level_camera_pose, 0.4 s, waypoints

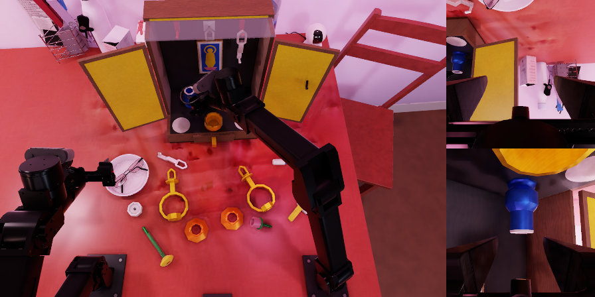R -67 712 524, -64 51 57, -67 0 -74, 55. L -312 636 259, -1 64 77, -100 -1 -1, 86. Camera 861, 2 90 43, 100 -2 0
R483678381436551557433500426055 L422659315499564577400499499086

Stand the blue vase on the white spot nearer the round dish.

R477686386436551557433499426054
